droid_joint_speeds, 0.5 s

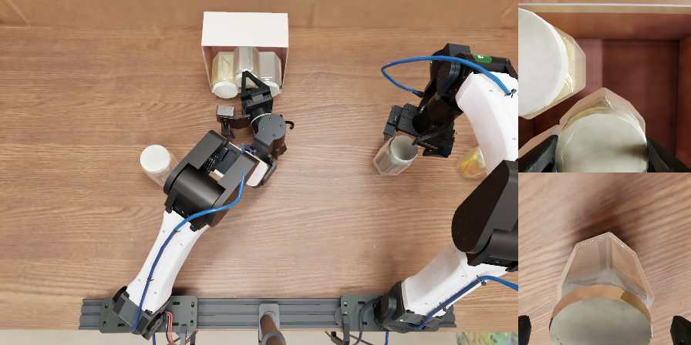R joints -9 112 91 -73 -1 15, 355 -305 108, -6 2 -100, -41 -91 0, 87. L joints -36 144 73 74 -55 -87, 521 52 90, 94 34 2, -2 -1 100, 54. Camera 63 35 791, 31 -2 -95, 0 -100 2

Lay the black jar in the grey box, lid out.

[0.00, 0.00, 0.00, 0.00, 0.00, 0.00, 0.55, 0.00, 0.00, 0.00, 0.00, 0.00, 0.00, 0.87]
